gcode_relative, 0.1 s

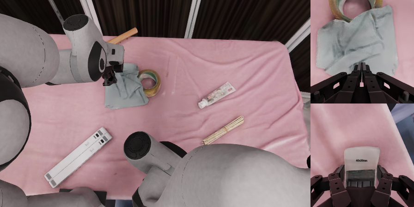R 151 -22 29, -8 -20 -98, -92 40 -1, 59. L 480 184 78, 1 -14 -99, -100 -5 0, 1. Camera 90 1 853, 36 1 -93, 6 -100 1

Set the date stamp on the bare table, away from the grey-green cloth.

T1 G91 G1 X0.3 Y-0.1 Z2.5 A-0.1 B-0.2 C-0.2 S70.3
T2 G91 G1 X0.0 Y0.0 Z0.0 A0.0 B0.0 C0.0 S0.4
